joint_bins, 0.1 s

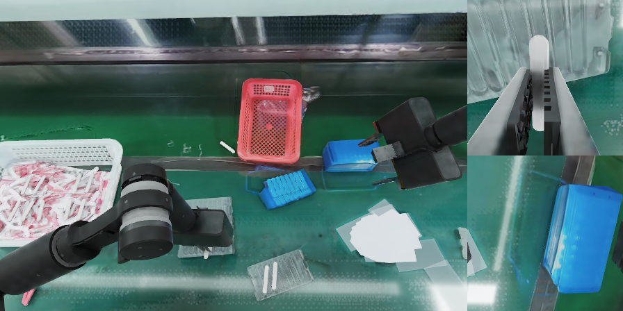R joints -60 50 71 -104 59 97 -76, 524 -358 126, 21 27 -94, 93 22 28, 80. L joints -109 -104 157 -95 -19 105 -71, 369 -2 39, -4 -16 -99, -7 -98 17, 7. Camera 229 -85 619, 53 4 -84, 2 -100 -4

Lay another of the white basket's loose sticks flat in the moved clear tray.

128 128 128 128 128 128 128 255 132 119 137 136 134 122 123 0
